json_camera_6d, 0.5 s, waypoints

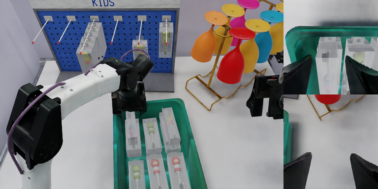R 322 17 595, -4 -30 95, 100 -8 1, 66. L -41 65 801, -1 33 94, 99 -9 4, 59. Camera 751, -4 -65 -76
{"right": {"position": [0.322, 0.017, 0.595], "rotation": [-0.074, -0.951, -0.300, 0.997, -0.082, 0.012], "gripper": 0.066}, "left": {"position": [-0.041, 0.065, 0.801], "rotation": [-0.103, -0.938, 0.332, 0.995, -0.095, 0.041], "gripper": 0.059}}

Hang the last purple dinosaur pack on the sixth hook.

{"right": {"position": [0.322, 0.017, 0.595], "rotation": [-0.074, -0.951, -0.299, 0.997, -0.082, 0.012], "gripper": 0.082}, "left": {"position": [-0.041, 0.064, 0.800], "rotation": [-0.103, -0.938, 0.331, 0.995, -0.096, 0.039], "gripper": 0.019}}
